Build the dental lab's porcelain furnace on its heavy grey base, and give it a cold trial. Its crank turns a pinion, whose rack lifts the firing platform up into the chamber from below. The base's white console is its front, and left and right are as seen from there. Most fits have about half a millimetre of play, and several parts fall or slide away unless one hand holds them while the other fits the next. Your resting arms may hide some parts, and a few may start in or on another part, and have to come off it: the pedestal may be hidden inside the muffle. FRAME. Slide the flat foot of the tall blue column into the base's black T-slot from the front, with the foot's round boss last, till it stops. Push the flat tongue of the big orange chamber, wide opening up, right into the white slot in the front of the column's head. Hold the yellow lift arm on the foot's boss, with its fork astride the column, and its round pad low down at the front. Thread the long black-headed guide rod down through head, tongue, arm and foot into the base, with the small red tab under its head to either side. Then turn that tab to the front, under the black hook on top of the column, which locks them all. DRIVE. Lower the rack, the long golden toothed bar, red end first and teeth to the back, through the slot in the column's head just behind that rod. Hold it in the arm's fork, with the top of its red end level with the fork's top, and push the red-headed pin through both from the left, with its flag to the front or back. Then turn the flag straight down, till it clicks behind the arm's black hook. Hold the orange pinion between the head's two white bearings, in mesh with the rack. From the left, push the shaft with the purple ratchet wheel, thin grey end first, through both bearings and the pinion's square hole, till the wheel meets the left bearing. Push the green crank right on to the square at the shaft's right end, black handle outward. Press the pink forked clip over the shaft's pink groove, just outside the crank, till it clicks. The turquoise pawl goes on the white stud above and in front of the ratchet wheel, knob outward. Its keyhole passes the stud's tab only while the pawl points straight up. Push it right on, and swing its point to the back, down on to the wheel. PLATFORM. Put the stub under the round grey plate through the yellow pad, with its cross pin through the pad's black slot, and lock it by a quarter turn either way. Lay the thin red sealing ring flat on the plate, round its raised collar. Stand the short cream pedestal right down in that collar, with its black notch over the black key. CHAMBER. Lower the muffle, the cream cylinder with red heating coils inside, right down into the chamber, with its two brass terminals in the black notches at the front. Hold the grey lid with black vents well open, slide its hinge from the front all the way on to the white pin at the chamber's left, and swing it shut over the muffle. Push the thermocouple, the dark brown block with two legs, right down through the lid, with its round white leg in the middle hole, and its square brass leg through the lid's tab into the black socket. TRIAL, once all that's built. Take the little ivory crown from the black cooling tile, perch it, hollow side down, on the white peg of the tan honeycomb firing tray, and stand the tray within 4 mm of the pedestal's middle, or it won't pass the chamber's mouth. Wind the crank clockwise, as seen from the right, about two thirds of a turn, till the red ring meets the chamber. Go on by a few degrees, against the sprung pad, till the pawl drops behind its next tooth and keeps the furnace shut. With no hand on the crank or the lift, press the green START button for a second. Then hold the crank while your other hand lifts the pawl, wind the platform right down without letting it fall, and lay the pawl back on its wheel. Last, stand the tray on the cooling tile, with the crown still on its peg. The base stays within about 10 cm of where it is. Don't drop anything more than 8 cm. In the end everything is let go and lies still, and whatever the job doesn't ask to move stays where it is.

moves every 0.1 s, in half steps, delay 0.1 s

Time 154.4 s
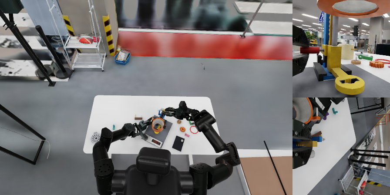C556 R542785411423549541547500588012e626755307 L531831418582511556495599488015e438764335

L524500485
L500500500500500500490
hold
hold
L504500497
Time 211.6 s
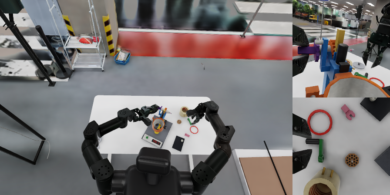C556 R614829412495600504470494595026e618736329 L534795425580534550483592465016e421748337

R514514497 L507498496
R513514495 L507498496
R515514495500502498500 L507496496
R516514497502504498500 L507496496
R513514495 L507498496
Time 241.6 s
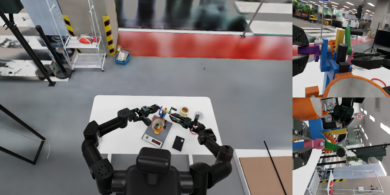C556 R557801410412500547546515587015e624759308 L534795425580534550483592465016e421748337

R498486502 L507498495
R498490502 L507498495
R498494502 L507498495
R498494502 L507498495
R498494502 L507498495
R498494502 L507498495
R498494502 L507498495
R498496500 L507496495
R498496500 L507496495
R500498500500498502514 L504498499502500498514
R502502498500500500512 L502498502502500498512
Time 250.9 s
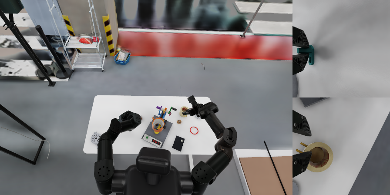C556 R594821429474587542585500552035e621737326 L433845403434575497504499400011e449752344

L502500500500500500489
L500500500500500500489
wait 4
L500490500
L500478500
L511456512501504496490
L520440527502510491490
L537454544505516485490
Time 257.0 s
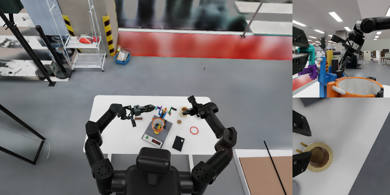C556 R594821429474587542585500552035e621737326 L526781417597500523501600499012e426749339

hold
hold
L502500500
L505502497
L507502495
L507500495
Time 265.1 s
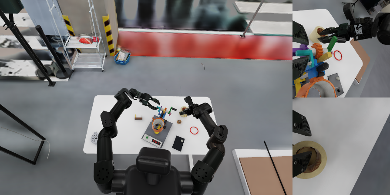C556 R591832436474586543585500552035e611742332 L534784419580559488459539418027e451736350

R501506496 L500504498
R499504496 L500504498
R500504498 L500504498
L500504498
L500504498
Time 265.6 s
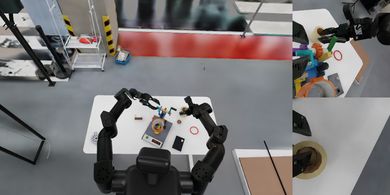C556 R591832436474586543585500552035e611742332 L534784419580559488459539418027e451736350

L500504498
L500504498
R500502500500500500465 L500504498
R500500500500500500465 L500504498
R500500500500500500475 L500504498
R500500498500500500488 L500504498
R500500498500500500488 L500504498
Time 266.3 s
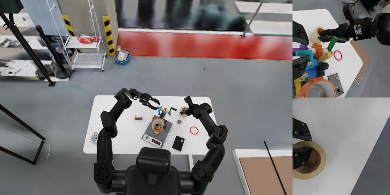C556 R591832436474586543585500552014e611742332 L534784419580559488459539418027e451736350

R502500498500500500488 L500504498
R502500500 L500504498
L500504498
L500504498
L500504498
L500504498
L500504498
L500504498
L500504498
R500490500 L492496500
R500478500 L484490501
R500450502 L464476503
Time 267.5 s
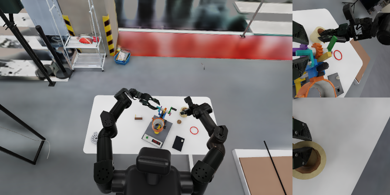C556 R591832435473587542585500552013e612742332 L533784419579560488458539418027e451736350

R498424509 L447464510
R496424513 L450460516
R489428514510500498490 L451486501507502503500
R481428516511500496490 L448510484509508506500
R473420518513500495490 L437524480510508510500
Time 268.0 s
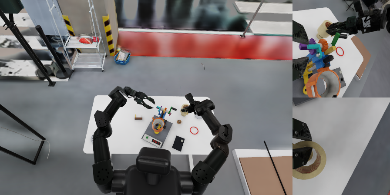C556 R590818435475586544586498552013e616736331 L521781418577562486455538420028e442734349

R482444514510500498490 L461514489507504505500
R479446506508498498490 L467516486507506505500
R478438502509500494490 L457524478508510509500
R465418507515500495490e509498492 L444532474508510511500
R477444507510500498490e505506495 L465518487505504507500
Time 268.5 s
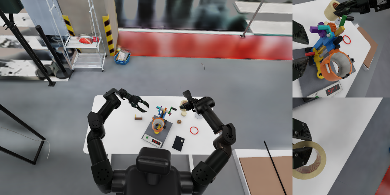C556 R584804436479584551586490551013e619733329 L509787412571569485445540426028e432734346

R479454496508500498490 L466518484507504507500
R475446485509502494490 L457524476510508508500
R462428485513502493490 L442528475508510511500e459508479
R476452494507500496490 L465514487505506505500e477508488
R477456488506500499490 L469510486505504503500
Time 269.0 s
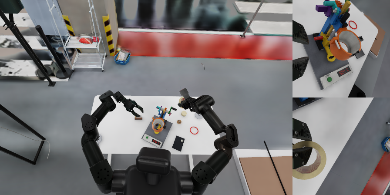C556 R579791434484580557586483548013e620733328 L498794406563576484437539433028e423734343

R477444478509504494490 L453516481508506509500
R464428474511504496490 L438522477508508511500
R479456486508502498490 L463508487507506505500
R477456488508502498490 L463508487505504505500
R476444480508508498490 L451514481508506509500
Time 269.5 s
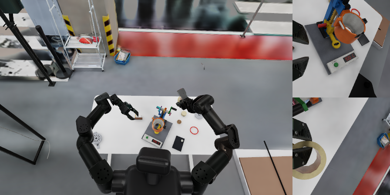C556 R574780429489578562587477544013e621732327 L487799400557581484430537439028e416734339

R463428479510508500490e501478504 L437518478508508511500
R475454489506504501490e506472501 L463508489505504505500
R479454488504504501490 L463508489505504505500
R476442482506510501490 L449514481506508509500
R462432481507512505490 L437518478506508509500e470506473
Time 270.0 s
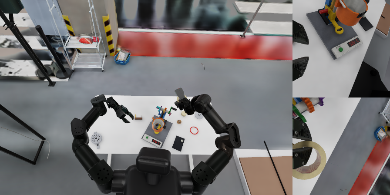C556 R568768424495575566590474536013e621729328 L476804395549586484423534446028e409733334

R471458489505506503490 L463508487505504505500e480508482
R469470480500502502490 L465510487505504503500
R459468465498504502490 L453514481505508507500
R445460458498504502490 L438520476506508509500
R446472454496502501490e495462507 L442522473504508507500
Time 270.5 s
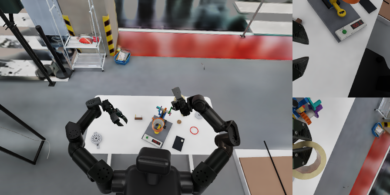C556 R560758417497574567593477530013e619725330 L462808389541590485417530453028e404734329

R445484450494500501490e499458504 L442524473504508507500
R453486450494500499490 L442526475504508507500
R472490471 L464514485503504504500
R466498472496500501490 L464514485501502504500
R455504460495504503490e495468503 L451520479502506508500
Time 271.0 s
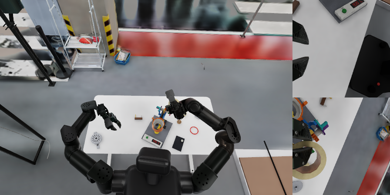C556 R549756406497578562593480530013e618719332 L450814383534593484412525460028e399734325

R441508448493502504490e491460506 L442526473502506510500
R470500471 L466514484
R467508478496504503490 L466514484501502504500
R453520470493510507490 L455520478501504506500
R439532459489510508490e478482514 L441526471500502508500
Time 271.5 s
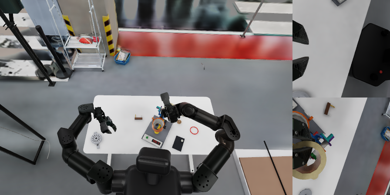C556 R540758399497581559595484526013e616715333 L440819377528595484409520464028e397734321

R462520475495504503490e489466506 L464514485
R468518484497508505490 L464514485501500506500
R458532482496516511490 L453520479502500508500
R448550472492516512490 L441524471502500508500
R467532480495508505490e484482509 L466514484
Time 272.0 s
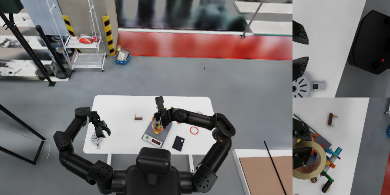C556 R527767391497585553599495515013e611714336 L426826370519597483407512466028e393734316

R482538491496504503490e491474504 L466512484501500506500
R488548500500504502490 L455516478502500508500
R485562495498504502490 L446520474502500510500e486506472
R488544492 L466512484e492508481
R493516495e494476501 L475510487500498502500
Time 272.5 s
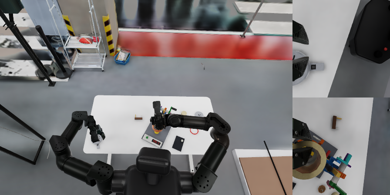C556 R523779389497587550600498510013e608715338 L414831364512598483406506467028e390734311

R496500499e496460499 L473508489501498504500
R498492502 L471508489
R498494502 L480506492503500504500
R498496500 L482504493
R498496500e495470497 L487502496
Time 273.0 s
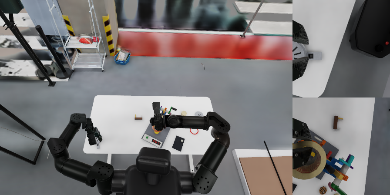C556 R523781389497587550600499509013e608711338 L408833361508598483406502467028e389734308

R498496500e495464497 L487500498500498502500
R500494502 L487500498
L487502498
L487502498502500502500
Re497476496 L492500500
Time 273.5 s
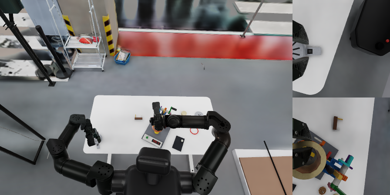C556 R522780389496586550599499510013e607708338 L405834359506598483406500467028e388734307

Re497476496
L501498506
L501498506
L501498504
L501498504
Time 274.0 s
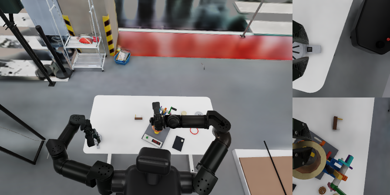C556 R522780389496586550600499510013e607705338 L405834359505599484406500467028e388734306

hold
hold
hold
hold
R502506502
R503512504
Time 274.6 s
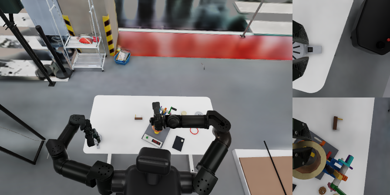C556 R522780389496586550600499510013e607705338 L405834359506599484406500467028e388734306

R503516504498500502490
R503510504
R505508503e498488498
R502510502e494486499
R504510501
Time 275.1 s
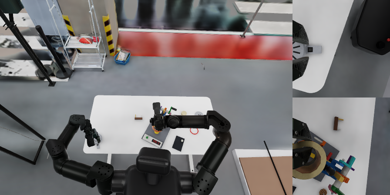C556 R522783389495587549600500510013e607705338 L405834359506599484406500467028e388734306

R502510500
R502512500
R500516498
R500518498
R500518498
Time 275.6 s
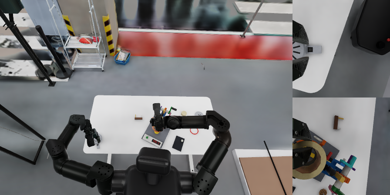C556 R523785390495587550600500510013e606705338 L405834359506599484406500467028e388734306

R502518498
R502518498e495496503
R500518498e493496504
R500514500
R500512500
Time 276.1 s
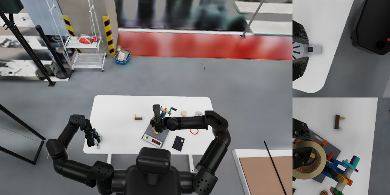C556 R523789390495587550600500510013e606705339 L405834359506599484406500467028e388734306

R500514498
R500516500
R502518500
R502516498
R500516498
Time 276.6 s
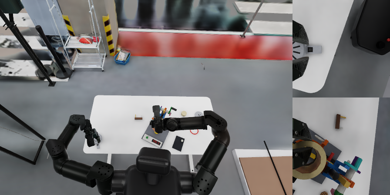C556 R523792390495587550599500510013e605707339 L405834359506599484406500467028e388734306

R500516500
R500516500
R500514500
R500512498
R500512498
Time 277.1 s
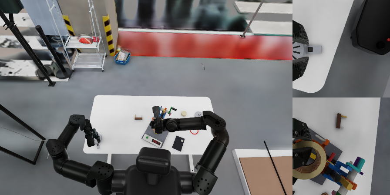C556 R523794390495587550599500510013e605708340 L405834359506599484406500467028e388734306

R500514500
R500514500
R502514498
R502514498
R500514500
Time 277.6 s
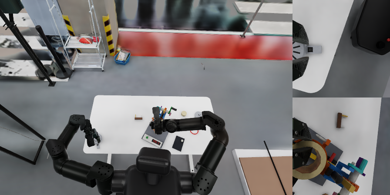C556 R523797390495587550600500510013e604709340 L405834359506599484406500467028e388734306

R502512498
R500500500
hold
hold
hold
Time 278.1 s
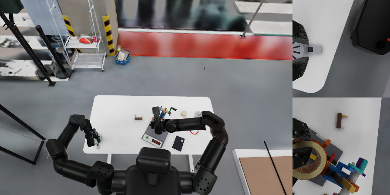C556 R522797390495587550599500510013e604709340 L405834359506599484406500467028e388734306

hold
R501506496
R502510491
R503510493
R503508493
R503508493
R503508493
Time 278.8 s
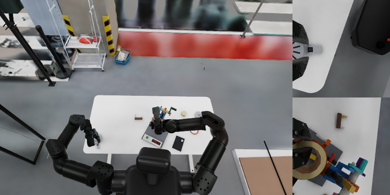C556 R522797390495586550600500510013e604709340 L405834359506599484406500467028e388734306

R503508493
R503508493
R503508495
R503508495
R503508493
R502504498500500500514
R500502500500500500512
R500502500500500500510
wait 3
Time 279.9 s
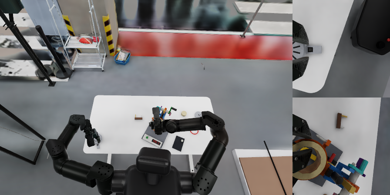C556 R522797390495586550600500510024e604710340 L405834359506599484406500467028e388734306

hold
L502518498500500500515
L503536495500498500515
L500528492498500500512
L500526490498500500505
L501528494
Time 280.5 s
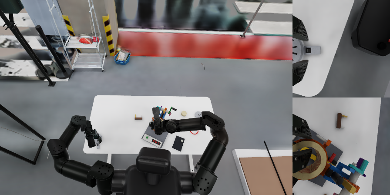C556 R522797390495586550599500510024e604710340 L405839359506599485406501466042e388735307

L502530491
L500526492
L500520492
L501518494
L501518494
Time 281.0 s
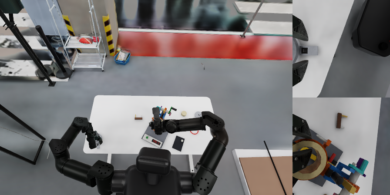C556 R522797390495586550600500510024e604710340 L406844358506599485406501466043e389737308

L499518494
L499518494
L499512494
L499506494
L499502496
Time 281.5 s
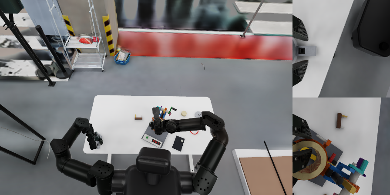C556 R522797390495586550600500510024e604710340 L406847358506599485406501466043e390738308

L499502496
L499504496
L499502496
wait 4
L500500500500500500460
L500500500500500500460
